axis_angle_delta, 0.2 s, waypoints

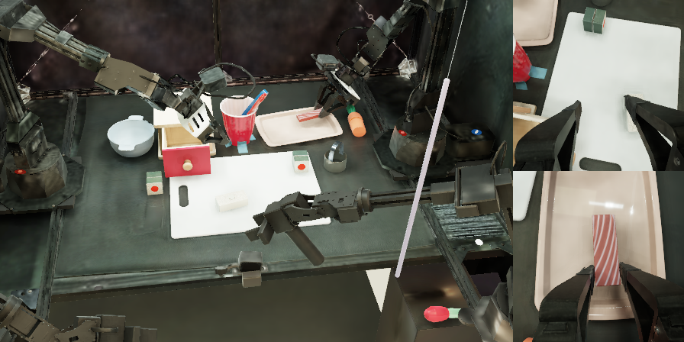R 194 -257 42, -13 66 -74, 98 19 0, 24. L -50 31 165, 19 -66 -73, -97 -26 -2, 43. Camera -1133 91 938, 77 -10 -63, -13 -99 0

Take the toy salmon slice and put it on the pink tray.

right position: -0.4 0.0 -0.2; rotation: 0.36 0.90 0.25 1.3; gripper: 0.9
left position: 0.0 0.0 0.0; rotation: -0.18 0.93 0.33 0.1; gripper: 4.4
